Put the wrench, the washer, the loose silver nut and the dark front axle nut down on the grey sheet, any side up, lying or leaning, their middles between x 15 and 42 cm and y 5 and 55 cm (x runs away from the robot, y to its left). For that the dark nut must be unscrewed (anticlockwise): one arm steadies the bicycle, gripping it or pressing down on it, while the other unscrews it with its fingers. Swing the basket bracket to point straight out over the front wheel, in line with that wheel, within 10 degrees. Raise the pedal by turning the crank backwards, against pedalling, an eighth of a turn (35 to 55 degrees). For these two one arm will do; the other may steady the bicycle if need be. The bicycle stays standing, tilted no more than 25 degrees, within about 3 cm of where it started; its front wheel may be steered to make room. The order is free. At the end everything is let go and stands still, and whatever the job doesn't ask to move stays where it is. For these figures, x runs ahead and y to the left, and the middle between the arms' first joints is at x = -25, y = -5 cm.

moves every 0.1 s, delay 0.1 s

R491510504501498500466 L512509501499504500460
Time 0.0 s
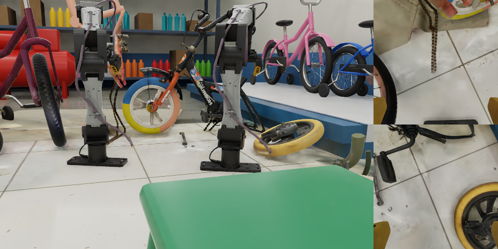C512 R554516576505587549600500490094 L417515569505586550599501488094

R481519509502495500466 L524519501498507499460
R474524511503494500484 L531525501498509499460
R473522509505494501500 L531526499499507498475
R474521508505495501500 L530525499500506499487
R474521508505495501500 L530525499499506499500
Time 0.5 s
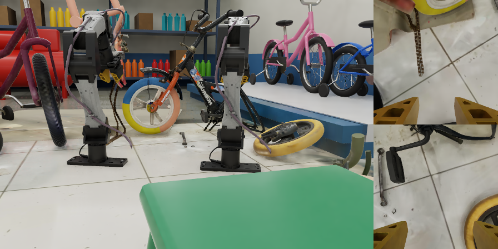C512 R546526581499586551600501500060 L428524570513588546596500473031

R474522509505495500500 L530526499499506499500
R474522509505496500500 L530526499499506499500
R475522508505496500500 L530526499499506499500
R475522509505496500500 L530525499499506499500
R476522509505496501500 L530525498500506499500
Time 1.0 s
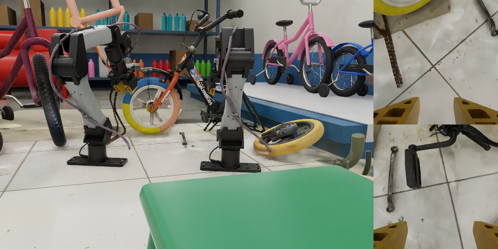C512 R534538586493583555599501511060 L443536571521588542591498459030

R476522509505496501500 L530526498500506500500
R478521509505497501500 L531527498499506500500
R480521510505497500500 L531527498499506501500
R482521511504498500500 L530528498499506501500
R488522514 L530528497499506501500
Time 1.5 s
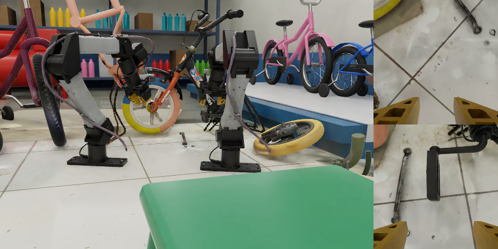C512 R524549590488579560598501519060 L457546570527588538585497447030

R493524516 L530528497500506501500
R496523517 L531529496500506501500
R497514511 L530529496500506502500
R498506505 L530529495500506502500
R499499502 L530529495500507502500
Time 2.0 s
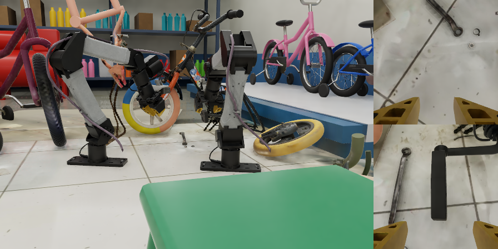C512 R521558595487579559598501520060 L472557569532588535577497437030

R498504507 L530530495501507501500
R497510512 L530530494501507501500
R497516514 L529530493501507502500
R496520514 L527530494501506502500
R496518513 L524529496502505502500
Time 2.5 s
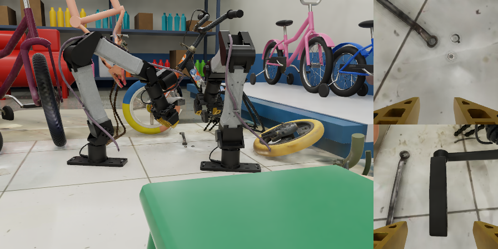C512 R521561599487579560598501520060 L486569568537587532569498427030

R497515512 L520526497502504502500
R497511509 L514521498501503502500
R498506506 L509519501
R498502503 L506517503
R499500502 L504516502
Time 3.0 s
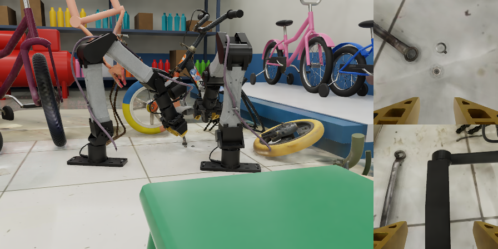C512 R520566603488579560598501520060 L494577568538587531565499424030

R499499502 L503514501
R499500502 L502512502
R498499502 L502512502
R499500502 L502512502
R499499502 L502512502
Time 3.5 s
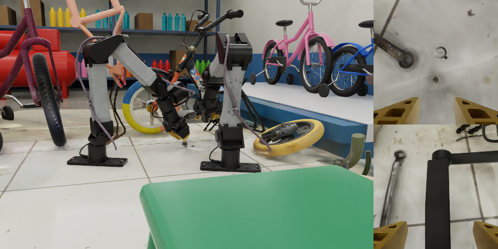C512 R520566602488579560598501520060 L496581569538587531565499424030

R499499502 L501510501
R498499502 L500507500
R498499502 L499505500
R499499502 L499504500
R499499502 L499504500
R499499502 L499504500
R499499502 L499505500
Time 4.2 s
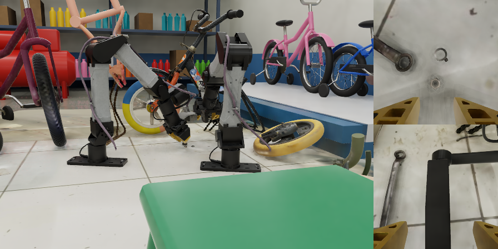C512 R520566602488579560598501520060 L497583569538587531565499424030

R499499502 L499504500
R499500502 L499503500
hold
hold
hold
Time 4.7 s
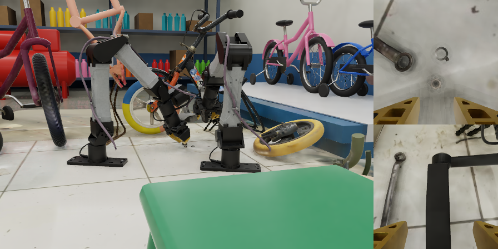C512 R520566603488579561598501519060 L496584569537587531565500424030

hold
L501503501
L503505502
L504506503
L505505504
L506504505
L507503506
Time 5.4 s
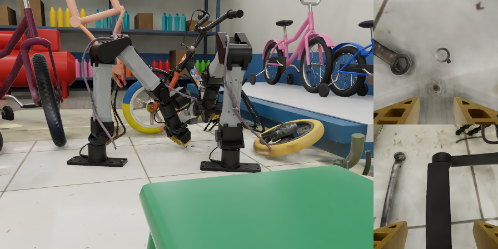C512 R520566603488579560598501519060 L497587570536588531565500424030

L507500506
L507500506
L507500506
L506500505
L504503504
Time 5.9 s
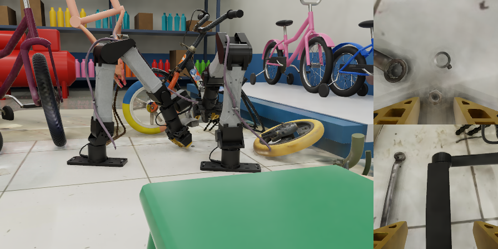C512 R520566603488579560598501519060 L498589571537588531565500424030

L503506503
L502508502
L500500500500500500500
L500500500
hold
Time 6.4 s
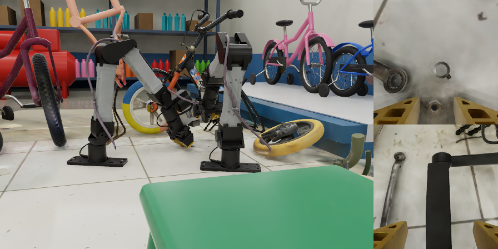C512 R520566603488579560598501519060 L500589572539586533565500424030

hold
R500500500500500500460 L499500501500500500469
R500500500500500500460 L499500501500500500469
R500500500500500500461 L499500500500500500490
R500500500500500500479 L500500500500500500490
R499500500500500501486 L499500500500500500490
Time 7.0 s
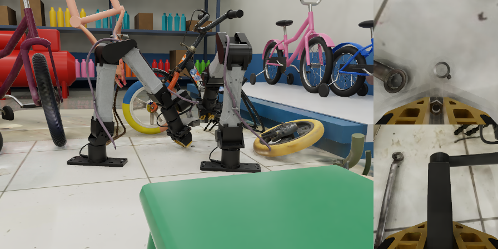C512 R520566603489579561598500518015 L500589572539586533565500424010

R499500500500500501486
R499500500500500501486
R501490500
R504481501
R509471502
R511462504
R509466504
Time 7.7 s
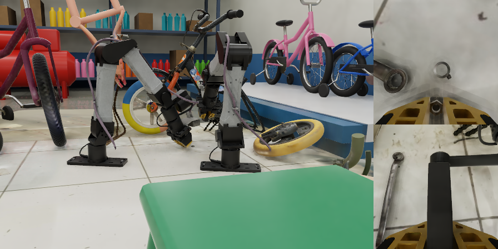C512 R521564603489580559598500519015 L500589572539586533565500424010

R512467505504499501490
R514468505503499500490
R516467505504499500490
R515470505504500498490
R515474504504500498490
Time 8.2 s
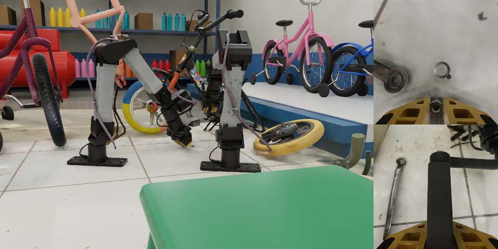C512 R523558604486581557598504519015 L500589572539586533565500424010

R516475505505500497490
R517475505505500497490
R518475505505500496490
R519475505505500496490
R520475505505500495490
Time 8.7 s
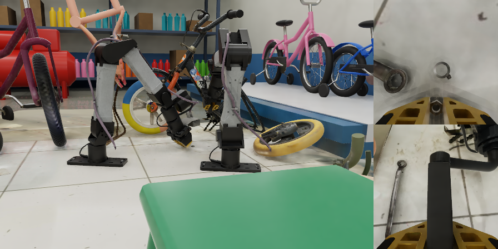C512 R525556604484581557598506519015 L500589572539586533565500424010

R518477505505500495490
R517480505505500495490
R515481505505500495490
R515482504505500494490
R515482504505500494490
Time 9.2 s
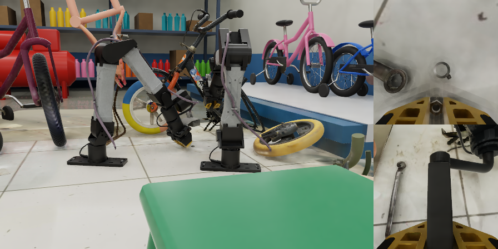C512 R526554604483580557598507519015 L500589572539586533565500424010

R515482504505500494490
R515482504505500494490
R515482504505500494490
R518479505505500494490 L493487498
R520477505505500494490 L487474496500499500490
R521476506505500494490 L488467498
R521476506505500495490 L486468510503496494490
R521477506505500495490 L477477518503494493490
R521477506505500495490 L467485520502493494490
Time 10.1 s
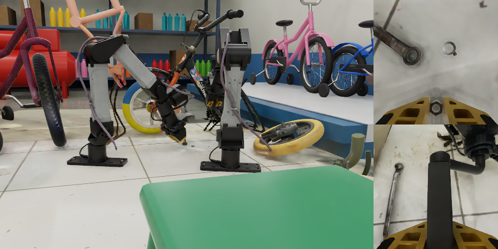C512 R529552605484580557598506519015 L492583571536587534567501426010

R518479505504500495490 L478489514501496495490
R515481505504500495490 L480488513502497494490
R513483505504500496490 L477489513502496494490
R512484505504500496490 L469488517503494493490
R511484505504500496490 L482487514504497493490
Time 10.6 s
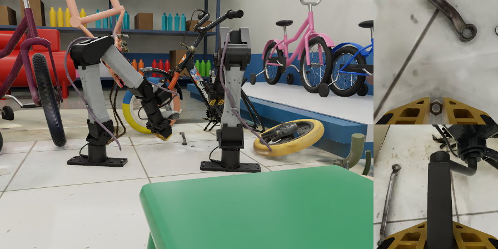C512 R531550605485580557598505519015 L477583576533586538575501433010

R511484504504500496490 L481488513504497494490
R511484505504500496490 L477489514505497494490
R511484505504500496490 L469489517505495494490
R511484504504500496490 L481488513505498494490
R511484504504500496490 L481488513505498494490
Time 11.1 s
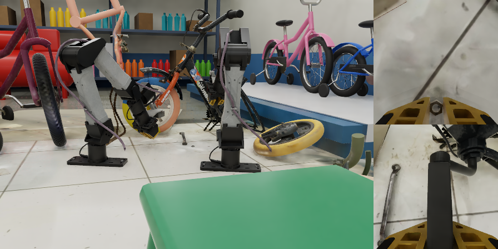C512 R531550605485580557598505519015 L463582580532584544581500441010

R511484504504500496490 L476488514506497494490
R511484505504500496490 L468488517507495495490
R511484504504500496490 L481488513506498495490
R509485504504500497490 L481487514506499496490
R508486504504500497490 L476487516506498496490
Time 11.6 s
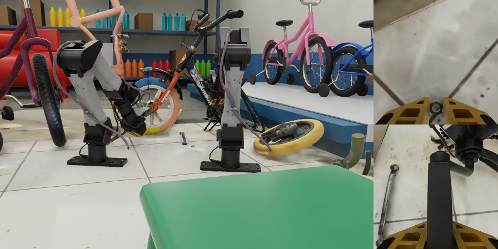C512 R531550605485580558598504519015 L450582584530581551586500449010

R508486504504500497490 L468486519507495496490
R507486504504500497490 L480487514506498497490
R507486504504500497490 L481486515506498497490
R507486504504500497490 L476485518506497498490
R507486504504500497490 L468483522506495498490
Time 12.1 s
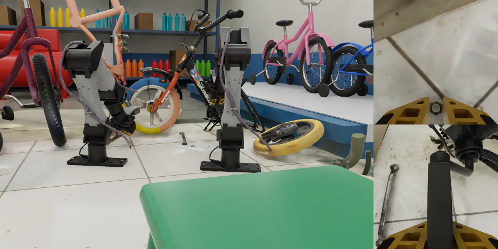C512 R532550605485580558598504519015 L437581588526579556590501457010

R507486504504500497490 L479483520506498498490
R506487503504500498490 L480480525506498499490
R503489503503500499490 L476475531506497499490
R501491503503499500490 L468472535506495499490
R499491502503499501490 L478475529505497499490
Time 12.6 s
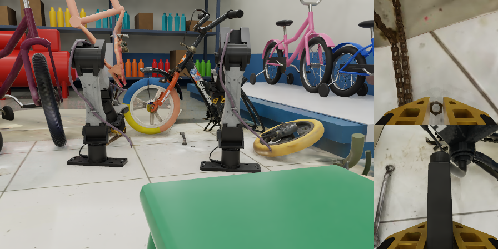C512 R534549605488580558598501519015 L425580593519579559594502467010

R498492502503500501490 L479476529505498499490
R498492502503500501490 L475476532504497499490
R498492502503500501490 L467474537503495500490
R498492502 L477477531504497500490
R498492502503500501490 L477479532504497500490
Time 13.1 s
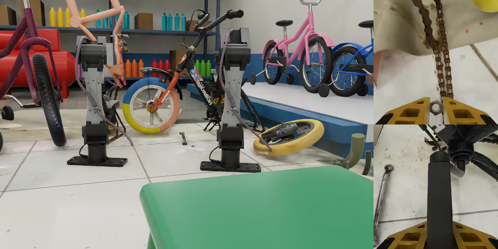C512 R534548605488580558598501519015 L414576600514580559597502474010

R498492502 L473481534502496500490
R498492502 L466481540501495500490
R498492502 L474481533503497500490
R498493502 L474486533502497500490
R498493501 L472491535500496500490
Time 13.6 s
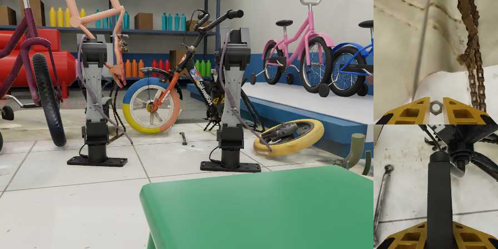C512 R534548606488580558598501519015 L404574609510582557598502480010

R498493501 L466495542499495500490
R498493501 L474493532500496501490
R498493501 L473497532500496501490
R498493501 L472500534499496501490
R498493501 L466505540499495501490
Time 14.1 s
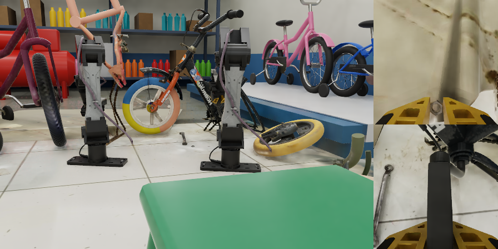C512 R534548606488580558598501519015 L395576619508585552599500485010

R499494501 L473503530500496501490
R499494501 L476504528500496501490
R499494501 L478505528501496501490
R499494501 L478507530501496501490
R499494501 L480508525501496500490
